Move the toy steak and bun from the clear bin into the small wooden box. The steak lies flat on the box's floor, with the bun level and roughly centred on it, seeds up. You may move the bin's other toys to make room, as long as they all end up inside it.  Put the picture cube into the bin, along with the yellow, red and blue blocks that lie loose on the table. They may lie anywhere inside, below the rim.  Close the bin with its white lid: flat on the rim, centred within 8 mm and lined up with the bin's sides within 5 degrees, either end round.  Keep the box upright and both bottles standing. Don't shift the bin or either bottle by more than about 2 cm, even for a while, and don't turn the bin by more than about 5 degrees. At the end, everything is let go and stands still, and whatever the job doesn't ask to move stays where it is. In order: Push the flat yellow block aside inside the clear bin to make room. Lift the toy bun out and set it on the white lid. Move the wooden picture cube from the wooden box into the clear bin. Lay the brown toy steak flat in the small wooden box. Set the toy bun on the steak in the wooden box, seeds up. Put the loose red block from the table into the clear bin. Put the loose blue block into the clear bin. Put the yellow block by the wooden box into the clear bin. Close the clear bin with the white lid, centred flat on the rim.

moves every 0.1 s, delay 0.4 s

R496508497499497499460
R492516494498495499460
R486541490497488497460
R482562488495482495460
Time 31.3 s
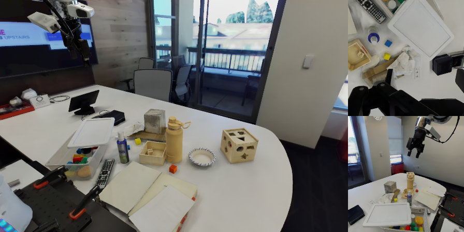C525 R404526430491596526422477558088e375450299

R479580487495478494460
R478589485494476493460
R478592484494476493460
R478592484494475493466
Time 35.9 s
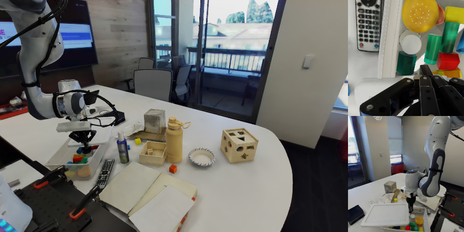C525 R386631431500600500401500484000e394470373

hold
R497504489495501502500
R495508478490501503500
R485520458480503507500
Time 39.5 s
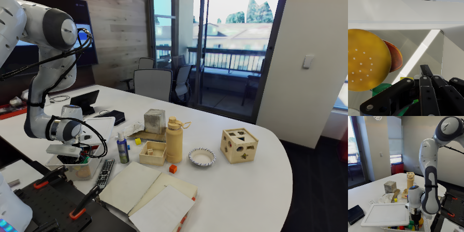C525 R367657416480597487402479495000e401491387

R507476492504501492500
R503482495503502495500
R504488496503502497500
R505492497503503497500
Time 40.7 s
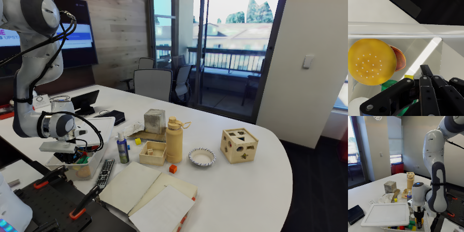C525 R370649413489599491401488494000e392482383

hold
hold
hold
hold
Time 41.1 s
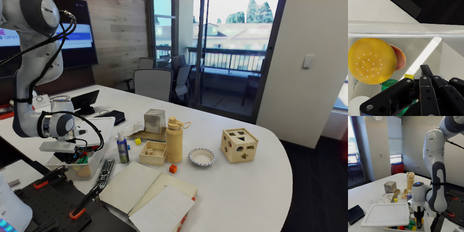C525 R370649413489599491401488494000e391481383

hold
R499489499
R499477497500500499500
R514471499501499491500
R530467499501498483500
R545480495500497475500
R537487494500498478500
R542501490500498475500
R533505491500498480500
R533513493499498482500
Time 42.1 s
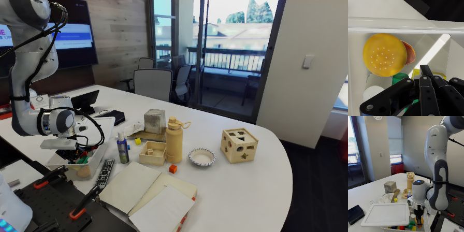C525 R376645414498600494400498493000e385478380

R528520497500498484500
R523522499500499489500
R518522502500499493500
R511520504500499497500
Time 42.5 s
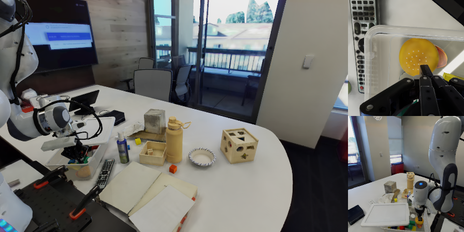C525 R387643412521598495402520491000e365477376

R508517504
R505513504
R504511502
R499509502
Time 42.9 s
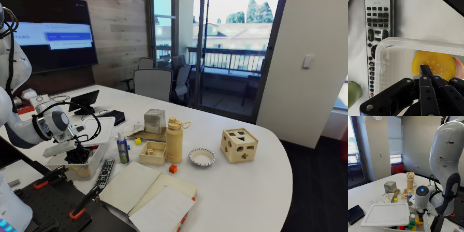C525 R392648410531595495405530489000e355483377

R495507501
R490507500
R485507499
R480507499
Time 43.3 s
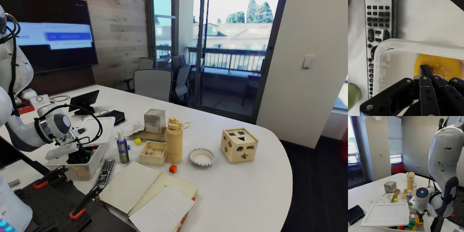C525 R393650410532595495406531488000e354486379

R477507498
R475507496
R474507495
R479507494
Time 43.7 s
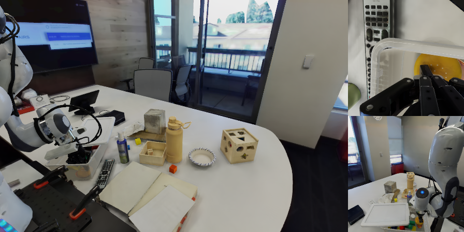C525 R392650411532595496406531489000e354486379

R484507493
R489505492
R492503491498502500500
R493498491498502500500
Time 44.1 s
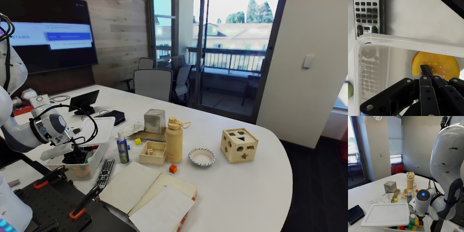C525 R387650411531595497406531488000e351486377

R494494491498502500500
R495489490497502500500
R497485490497502499500
R493480495495498508540
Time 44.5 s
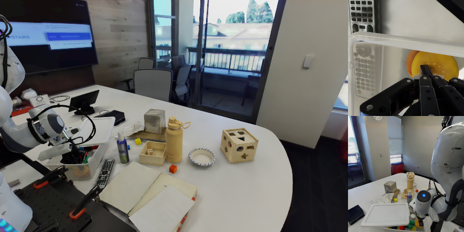C525 R386650411531595498406531488000e350486376

R488475499493495516540
R486482501491491525540
R491487502490489527540
R498489504493490522540
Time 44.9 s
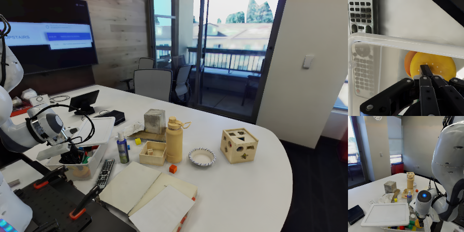C525 R384649411531595498406531488002e352485376

R501491503495492514540
R499493502497494507540
R493495500497495503533
R492496499497496501524
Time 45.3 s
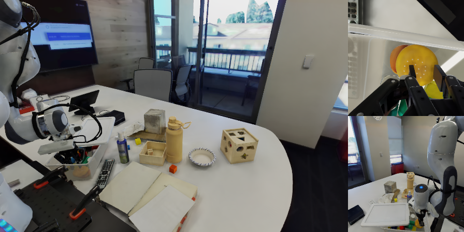C525 R380647411512599493402510481037e370479379

R495496499497496501514
R499496499497497500505
R501496501
R502496501
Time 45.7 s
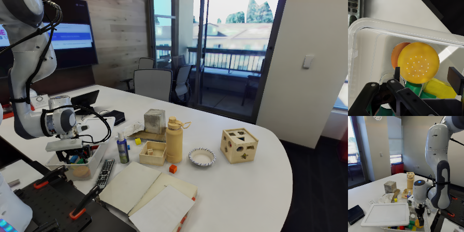C525 R380646411503600492402501478075e384478380

R502498500
hold
hold
hold
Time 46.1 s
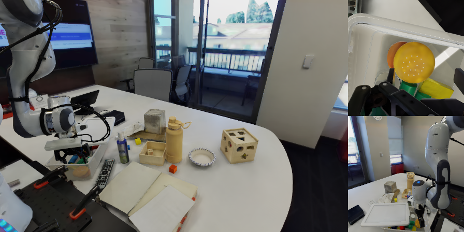C525 R379646411503599490403500475084e384477380

R499501499
hold
hold
hold
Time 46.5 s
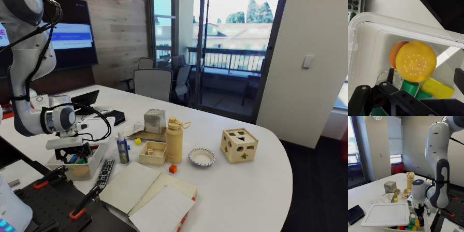C525 R380645412503599490403500475084e385477379

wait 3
R501504501501510498500
R503507504502520497500
R502507506502518497500
R500506508502513497500
R500516508502507498500
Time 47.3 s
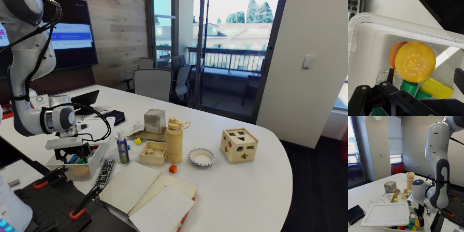C525 R380645412503599490403500476084e384477379

R501526508502505498500
R502532507502504498500
R502534507503503499500
R501530507503503499500
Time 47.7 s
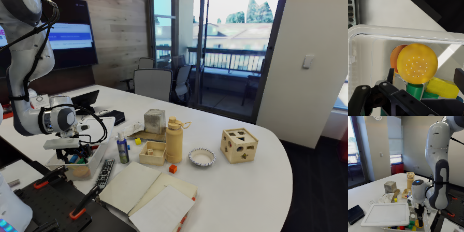C525 R380645411503599489401502489084e383477380

R500526507503502499500
R500520507503502499500
R500516507504502499500
R500512507504502499500
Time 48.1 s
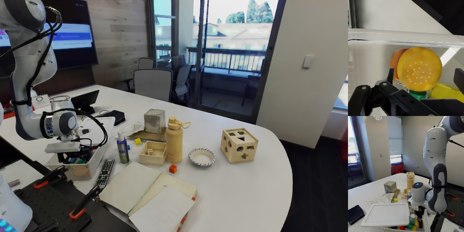C525 R381651410503599488400502490084e382482383

R501509507503502498500
R501508508503502498500
R500507509503502498500
R500506509503503499500
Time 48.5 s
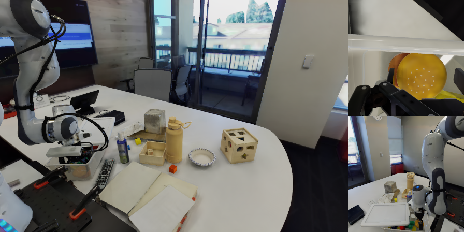C525 R381655410503599488400502490084e382486386

R500506508503503499500
R500506506503502499500
R500505504
R500503502
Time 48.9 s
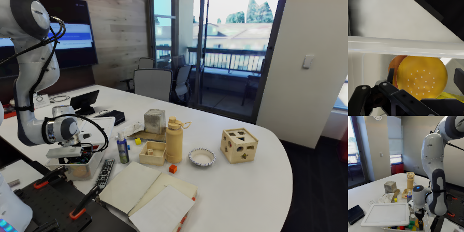C525 R381656410503599488401502490084e381486386

hold
hold
hold
hold
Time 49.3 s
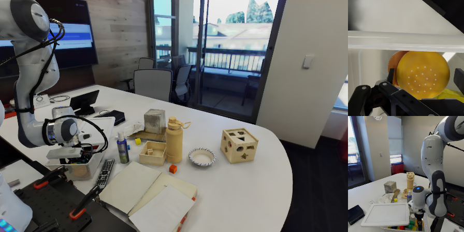C525 R381658411504599491400503492084e380488387

hold
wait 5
R500498499500500500467
R500497499500500500467
R500497499500500500471
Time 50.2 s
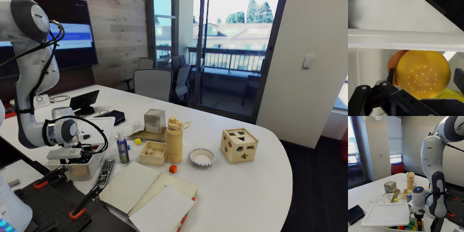C525 R381658412504600491400504492084e380489387

R498499498499500501479
R498500497499500501480
R498500497499501501480
R499500497
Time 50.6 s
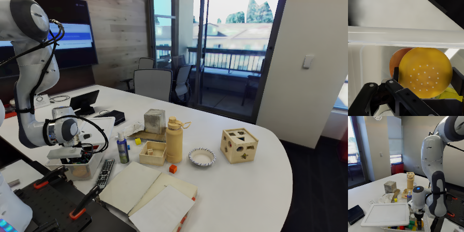C525 R382657412505600491400504492072e380488387

R500500498
hold
hold
hold
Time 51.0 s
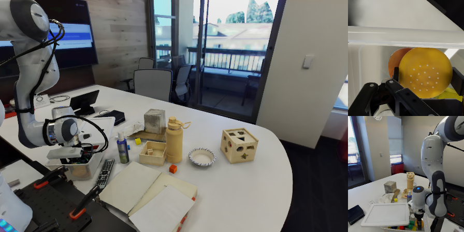C525 R381657412504600491400504492072e380488387

hold
hold
hold
R500487498
